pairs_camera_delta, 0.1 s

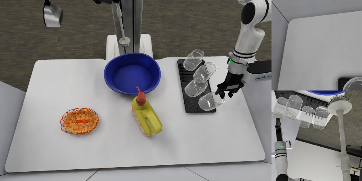R -65 -298 406, 94 -1 34, -21 -79 57, 15. L 395 19 547, 22 69 69, -97 18 13, 26. Camera 650, 2 -36 -93

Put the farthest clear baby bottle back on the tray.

R: position x=+0 y=+0 z=+0 grip=-15 | L: position x=+1 y=-5 z=-14 rotation rx=-0.3 ry=-0.2 rz=-0.2 grip=+1
